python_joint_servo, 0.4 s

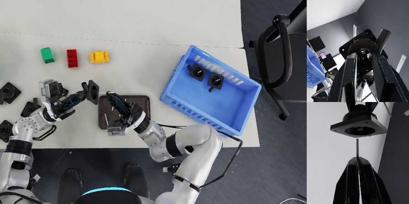R joints -91 -52 129 -33 -40 83 -40, 295 -14 204, 64 70 32, -69 34 64, 2. L joints -37 37 -20 24 -103 43 -57, 305 56 185, 32 -77 55, -45 39 81, 17. Camera 141 3 860, 20 -19 -96, -6 -98 18
right.servo_j([-1.585, -0.902, 2.245, -0.581, -0.696, 1.452, -0.697])
right.gripper.move(0.002)
left.servo_j([-0.645, 0.651, -0.355, 0.411, -1.797, 0.747, -1.000])
left.gripper.move(0.017)

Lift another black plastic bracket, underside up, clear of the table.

right.servo_j([-1.598, -0.908, 2.236, -0.569, -0.722, 1.438, -0.688])
right.gripper.move(0.000)
left.servo_j([-0.648, 0.645, -0.350, 0.409, -1.787, 0.754, -1.000])
left.gripper.move(0.000)
